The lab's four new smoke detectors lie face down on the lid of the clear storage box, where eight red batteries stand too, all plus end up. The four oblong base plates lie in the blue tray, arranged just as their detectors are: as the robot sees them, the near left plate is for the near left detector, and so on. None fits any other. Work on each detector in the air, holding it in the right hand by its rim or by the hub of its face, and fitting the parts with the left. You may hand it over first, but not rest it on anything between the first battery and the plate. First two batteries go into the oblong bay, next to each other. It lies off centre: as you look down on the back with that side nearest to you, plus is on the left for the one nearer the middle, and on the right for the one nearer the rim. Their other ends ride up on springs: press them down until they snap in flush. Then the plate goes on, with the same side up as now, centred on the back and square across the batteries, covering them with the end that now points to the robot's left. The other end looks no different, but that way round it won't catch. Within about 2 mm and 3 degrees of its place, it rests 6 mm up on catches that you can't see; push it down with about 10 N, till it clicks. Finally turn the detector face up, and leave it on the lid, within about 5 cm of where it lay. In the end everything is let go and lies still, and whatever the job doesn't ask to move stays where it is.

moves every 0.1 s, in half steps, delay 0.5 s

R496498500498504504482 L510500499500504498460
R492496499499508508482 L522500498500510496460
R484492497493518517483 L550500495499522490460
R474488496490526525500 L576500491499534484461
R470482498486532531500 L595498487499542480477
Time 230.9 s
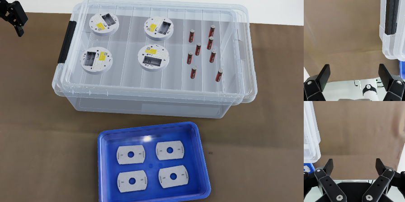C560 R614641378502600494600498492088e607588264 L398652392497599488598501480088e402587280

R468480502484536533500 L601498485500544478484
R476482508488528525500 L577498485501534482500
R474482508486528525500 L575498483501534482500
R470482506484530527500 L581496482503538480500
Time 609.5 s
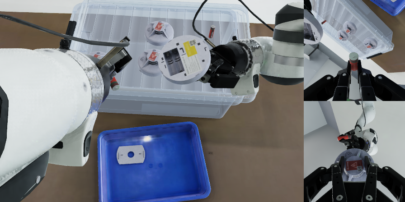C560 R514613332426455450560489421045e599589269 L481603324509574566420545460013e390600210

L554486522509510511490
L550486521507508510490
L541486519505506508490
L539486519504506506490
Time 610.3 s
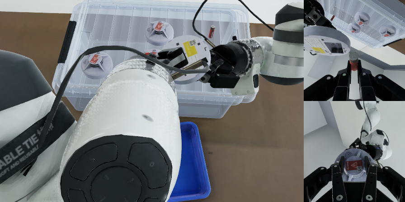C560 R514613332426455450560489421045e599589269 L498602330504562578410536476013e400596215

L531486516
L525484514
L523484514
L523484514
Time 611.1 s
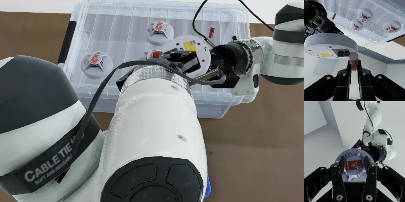C560 R514613332426455450560489421045e599589269 L502603331503558581408532480013e403596216

hold
L496500494
L493500492
L491500493
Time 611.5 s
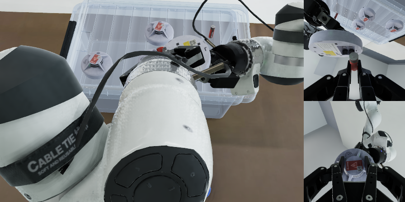C560 R514613332426455450560489421045e599589269 L504601333504559581408533481013e404595218

L490500495
L490500495
L490498495
L492498495
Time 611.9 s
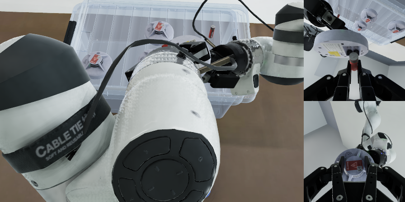C560 R514613332426455450560489421045e599589269 L506601334505560580407533481013e405593220

L492498497
L494498496
L496500498
L496502500
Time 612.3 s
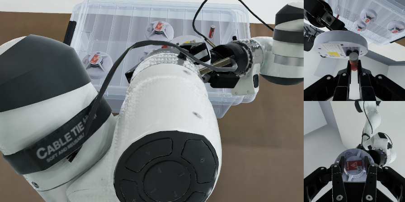C560 R514613332426455450560489421045e599589269 L506601334504560580407532481013e405593220

L498504502
L498506502
L498504502
hold
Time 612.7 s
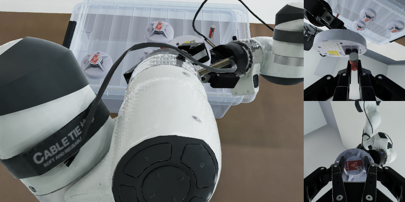C560 R514613332426455450560489421045e599589269 L505600333504559580407533480013e405594219

hold
hold
hold
L500506506
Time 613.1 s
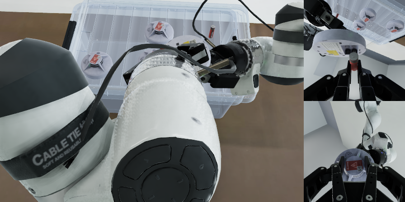C560 R514613332426455450560489421045e599589269 L505601333504559580407532480013e405594219

L503514510500502498490
L505518512
L507520510
L508516505
L510512501
L510506495
L510504493
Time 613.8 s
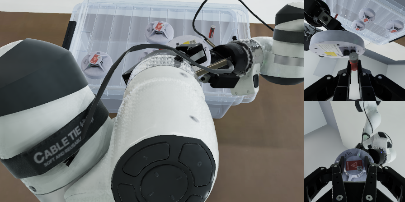C560 R514613332426455450560489421045e599589269 L504602334503560580407532480013e405594219

L509504489
L511504487
L511504487
L511506489
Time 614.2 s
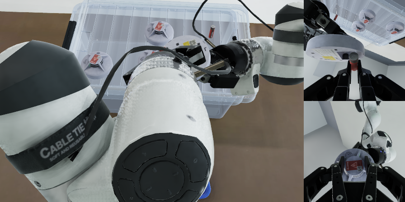C560 R514613332426455450560489421045e599589269 L504604335504560580408533480013e405594219

L509506491
L510506493
L510506493500502498514
L510506493500502498513
L510506493500502500513
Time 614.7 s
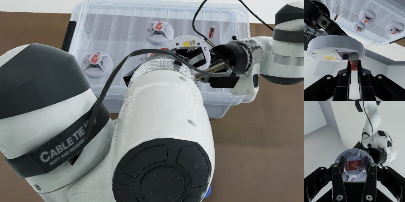C560 R514613332426455450560489421045e599589269 L505604334504559580408533480013e404594218

L506504496500502500505
L504500500
hold
hold
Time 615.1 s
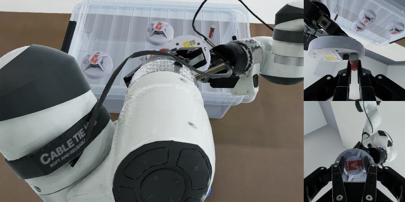C560 R514613332426455450560489421045e599589269 L505604334504559581408533480021e404594218

hold
hold
hold
hold
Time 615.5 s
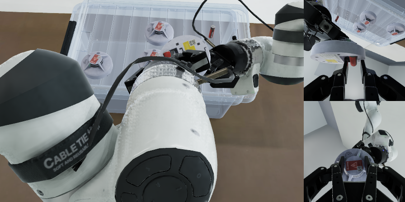C560 R514613332426455450560489421045e599589269 L506605333505559581408533481026e404594218

L494488502
L490478505
L491474515
L494470522
L497478520
L501484520
L505492516498504504474
L509496513498504506474
L511502513498504506475
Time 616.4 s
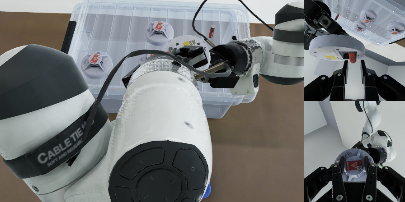C560 R514613332426455450560489421045e599589269 L504603334505559581408534480026e404594218

L513506513498504506492
L515512513498504506500
L517518513498504506500
L517518513498504506500
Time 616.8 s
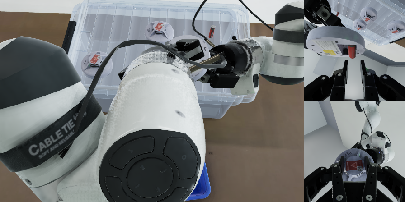C560 R514613332426455450560489421045e599589269 L503602336505559581409536480009e404594219

L519520513498504506500
L519520511
L517516511
L517520511
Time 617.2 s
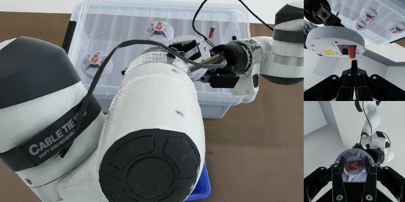C560 R514613332426455450560489421045e599589269 L503602336505559581409535480000e404594219

L519522511
L519522511
L517520511
L517520511
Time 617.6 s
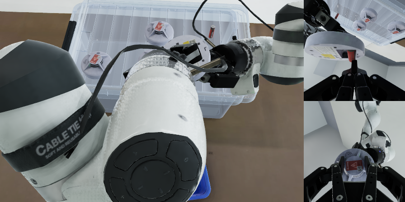C560 R514613333426455450560489421045e599589269 L504604336505559581408535481000e404594219

L517520511
L517518511
L515516509
R498494496 L512512505
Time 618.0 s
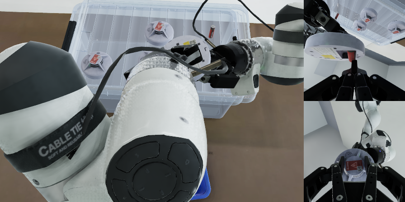C560 R514614333426455450560488421045e599589269 L504604336505558581408534481000e404594219

R498492494 L510508503
R498492496 L506502500
R498492496 L506502498
R498492496 L506502498
R498492496 L506502498
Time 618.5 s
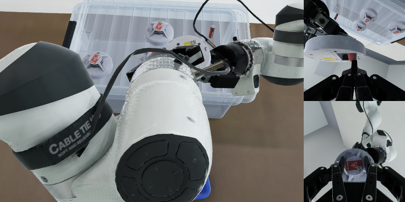C560 R514614333425455451560488421045e598589269 L505606337504558581407533481000e405594219

R498492496 L506502498
R498492496 L506502498
R498492496 L506502498
R498494496 L506502498
R498494496 L506504498
L504506498
L504506498
L502508498
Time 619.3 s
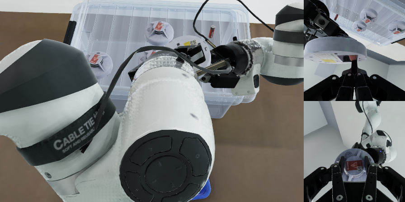C560 R514614333426455450560488421045e598590269 L506606337504559581407532481000e406593220

L500498496
L496490494
L485472491496498496500
L473456488494498494500
R500506504 L451456483487494487500
R501512508 L430460475481494479500
R503518510 L412474468476492472500
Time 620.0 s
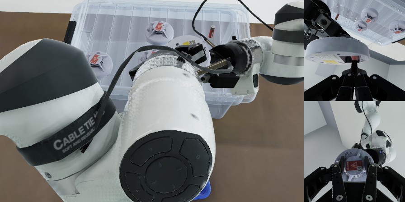C560 R514613332426455449561489421045e598589269 L506605337505558581407533482000e406593220

R503518512 L397484459474490466500
R503518512 L396510451476488466500
R503518512 L396536447478488465500
R503516512 L412538448482490473500
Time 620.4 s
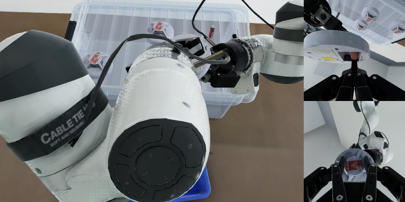C560 R514611331427455448561491421045e599589268 L504602338506560580409536479000e404593220

R503512510 L427552459484488471500
R500506506 L442560470484488469500
L452556479484490469500
L472550502484490469536
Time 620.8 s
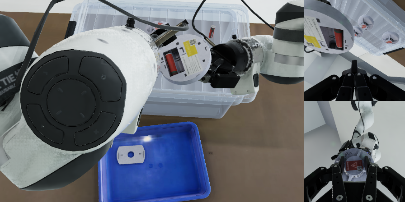C560 R514612331427455449561490421045e599589268 L493604337512570570418547467000e397594219

L488540523482490467536
L498528528484490469535
L513520543482490471522
L526516556480490471508
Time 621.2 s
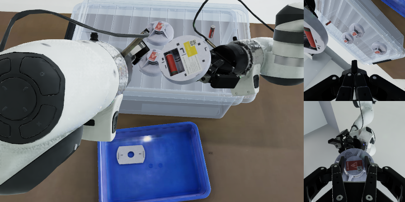C560 R514614333426455450560488421045e599589269 L486615336515575564426551457000e392596216

L535514568478490469500
L528500554484492477500
L530496558484492477500
L534492560484490475500
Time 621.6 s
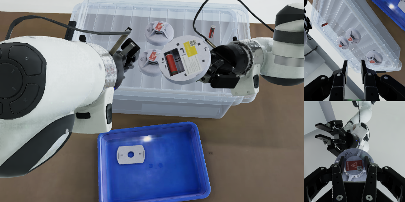C560 R514614333426455450560488421045e599589269 L485623340520578560434556450032e391596217

L537492570482490473500
L526486554487492479500
L528488560484492477500
L532488564484490475500
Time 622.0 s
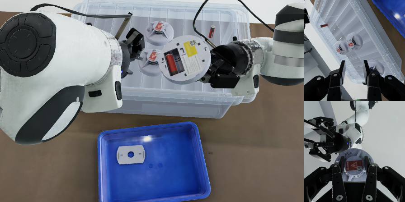C560 R514613333426455450560489421045e599589269 L490630351526581553443557441036e395590227

L537490574482488473500
L528484556487492479500
L532486562486492477500
L535486566484490475500
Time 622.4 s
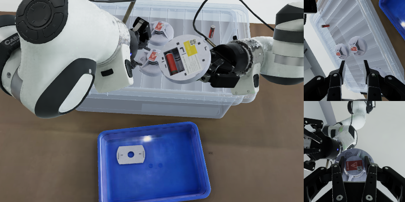C560 R514613333426455450560489421045e599589269 L494634359530582549450557435036e399587236

L537488576484488473500
L528482560489492479500
L532484564486492477500
L537484568486492475500
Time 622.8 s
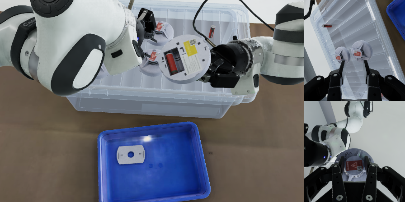C560 R514613333426455450560489421045e599589269 L498638368535583543459555428036e403585246

L539484577484490473500
L532478562489494479500
L535480568489494479500
L539480571488492475500
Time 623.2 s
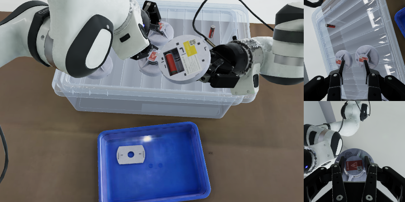C560 R514613332426455450560489421045e599589269 L503643377540583539468553421036e407584257

L542482579486492473500
L532476564491494479500
L535478570491494479500
L541478573490494475500
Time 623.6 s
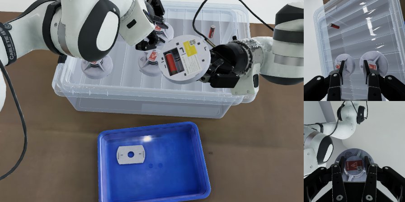C560 R514613332426455450560489421045e599589269 L507647386546582534477548415036e411585267

L544478581488492473500
L556486578486492471500
L565492576484492471500
L569492565484492471500
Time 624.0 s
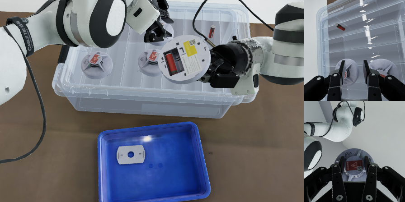C560 R514613332426455450560489421045e599589269 L512651396551581530486542410036e415588278

L578494551484492471500
L585494536484492469500
L586490528484492469500
L580496523482490469500
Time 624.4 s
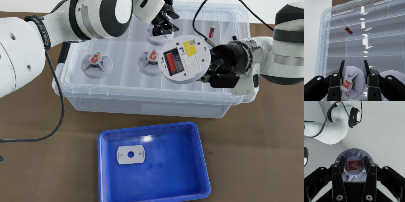C560 R514613332426455450560489421045e599589269 L518656405558577526496535406036e420592288

L566498522482490469500
L554494522484490471500
L539490519486492473500
L527482518488494477500
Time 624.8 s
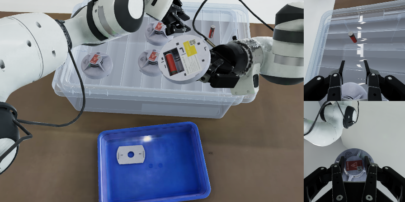C560 R514613332426455450560489421045e599589269 L528664411565573521504525403036e425599298

L519474517493496478500
L515466515497498480500
L515462513499498482500
L515458513503500484500
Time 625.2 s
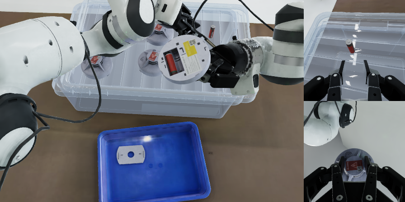C560 R514613332426455450560489421045e599589269 L538674412572567516512511401036e428605305

L515458513503500486500
L515458513503502486500
L515460513503502486500
L513456513505502486500
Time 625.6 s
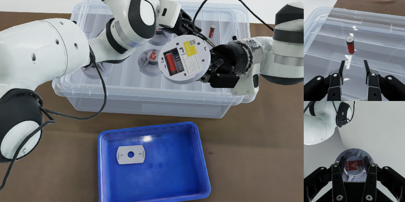C560 R514613332426455450560489421045e599589269 L539678413576564514517501401036e429608309

L511454513507504487500
L511456511507504489500
L511456511509504491500
L511456511509504491500
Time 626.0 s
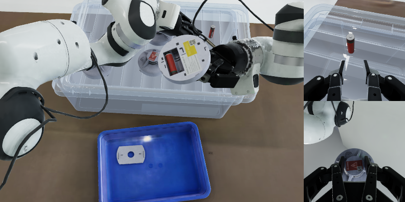C560 R514613332426455450560489421045e599589269 L540680413577562513519498402036e429609310

L511456511509504491500
L509458509508504493500
L504468506506504496500
L502480502
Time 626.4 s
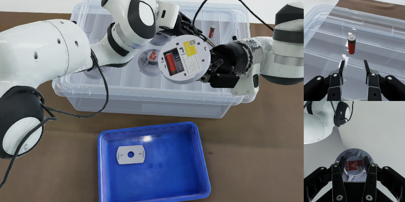C560 R514613332426455450560489421045e599589269 L540680413578561513519496402036e429610310

L500490496
L498498494
L498500496
L496500496
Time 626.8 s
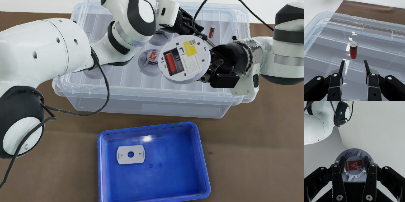C560 R514613332426455450560489421045e599589269 L541676415580559514518499402036e429610310

L496500498
hold
hold
hold
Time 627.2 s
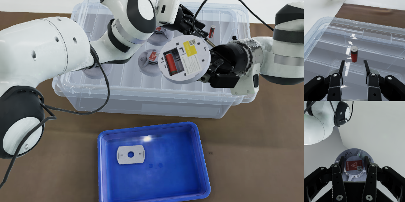C560 R514613332426455450560489421045e599589269 L542674415580558514517500401036e429610310

hold
L504504498
L508506499
L516514501
L526520502
L532524504
L537526510
L533524514
L527520516
L521516517502496500492
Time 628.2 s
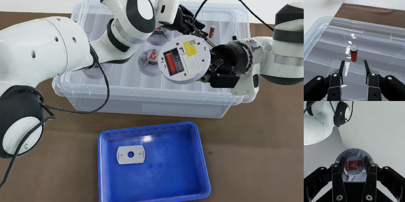C560 R514613332426455450560489421045e599589269 L542675414581558513517499401036e429610310

L515512517502496502492
L513508515502496502492
L511508513502496502500
L511508511
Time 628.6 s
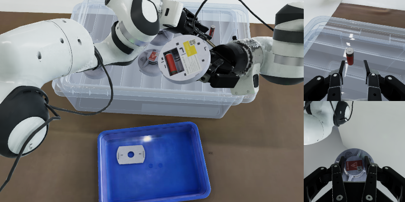C560 R514613332426455450560489421045e599589269 L545677413581557511515498401036e430612311

L511508511
L511508511
L507508510
L502506506
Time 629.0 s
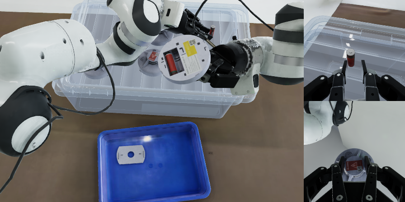C560 R514613332426455450560489421045e599589269 L546678414581557511515498401028e431613312

L498502504
L496498502
L496498500
L496498498500498500472
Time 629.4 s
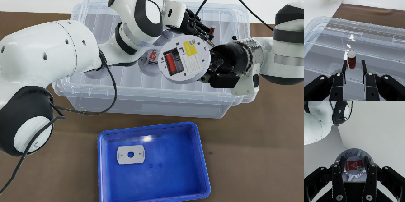C560 R514613332426455450560489421045e599589269 L547678415581557513516499401028e431614313

L498500496500500500472
L498500496500500500473
L498500494500500500486
L498500494500500500487
